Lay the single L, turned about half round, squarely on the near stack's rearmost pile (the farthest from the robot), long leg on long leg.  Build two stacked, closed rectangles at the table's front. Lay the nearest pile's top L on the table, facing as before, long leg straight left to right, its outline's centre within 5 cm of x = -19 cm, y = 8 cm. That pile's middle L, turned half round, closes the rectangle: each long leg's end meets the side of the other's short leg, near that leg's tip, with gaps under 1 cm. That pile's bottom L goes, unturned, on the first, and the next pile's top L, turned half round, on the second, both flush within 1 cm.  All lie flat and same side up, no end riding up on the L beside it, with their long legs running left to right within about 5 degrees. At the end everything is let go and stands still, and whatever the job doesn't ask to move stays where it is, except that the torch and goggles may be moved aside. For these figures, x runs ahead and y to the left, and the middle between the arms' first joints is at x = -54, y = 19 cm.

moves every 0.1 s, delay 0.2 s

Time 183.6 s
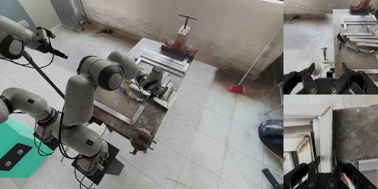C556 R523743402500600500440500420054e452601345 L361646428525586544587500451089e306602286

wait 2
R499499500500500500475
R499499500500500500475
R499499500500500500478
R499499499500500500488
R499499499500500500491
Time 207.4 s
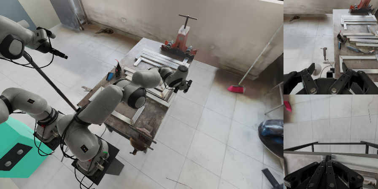C556 R580746424513598516448521417000e478643348 L361646428525586544587500451089e306602286

R484500482503498502500
R484501483503498501500
R485501487503499501500
R487501492503499501500
R489488499503499501500
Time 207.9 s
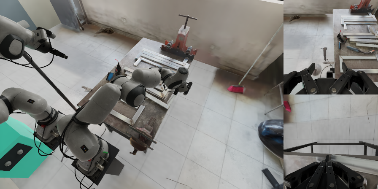C556 R578745418512598516448520417000e477636347 L361646428525586544587500451089e306602286

R492476504504499501500
R480471502502499502514
R465472497500500503508
R459479493499500504505
R450486487497501505509
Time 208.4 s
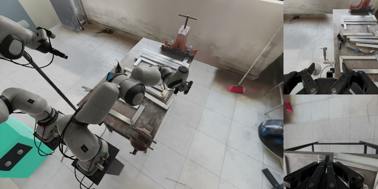C556 R577739419512598518448521417011e475630347 L361646428525586544587500451089e306602286

R446491481496503504512
R443493477495503504509
R452495478496503503500
R452493478497503502511
R453493477497504502511
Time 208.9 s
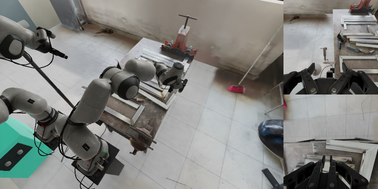C556 R562735417507599514447515416020e469619347 L361646428525586544587500451089e306602286

R449493476496504501509
R457493479497503501500
R455492480497503500512
R454492480497503501512
R452492478496503501509
